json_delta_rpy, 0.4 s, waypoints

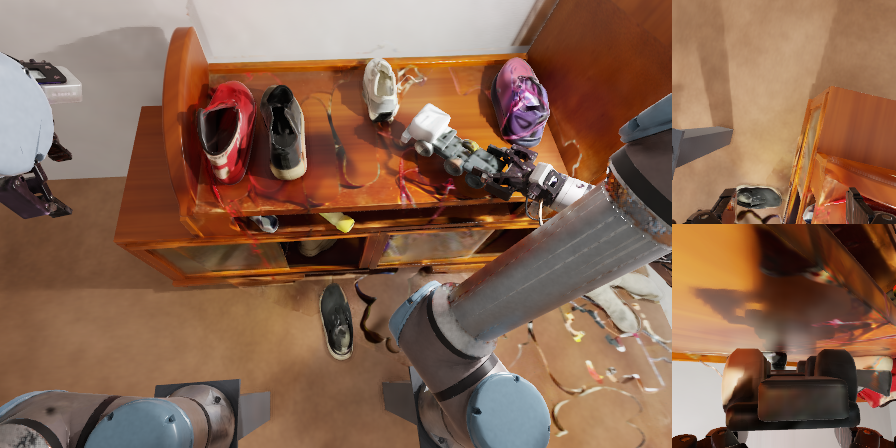R 516 -395 746, 66 73 -19, -74 67 0, 72. L 340 351 991, -1 4 -100, 98 21 0, 87. Camera 66 -3 1420, 41 -5 -91, -7 -100 2

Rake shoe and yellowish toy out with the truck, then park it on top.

{"right": {"position": {"x": 4.3, "y": -1.8, "z": -0.2}, "rotation": {"roll": 0.1, "pitch": -0.1, "yaw": -0.5}, "grip": 0.37}, "left": {"position": {"x": 0.1, "y": 0.0, "z": 0.1}, "rotation": {"roll": -0.1, "pitch": 0.1, "yaw": 0.0}, "grip": 1.00}}
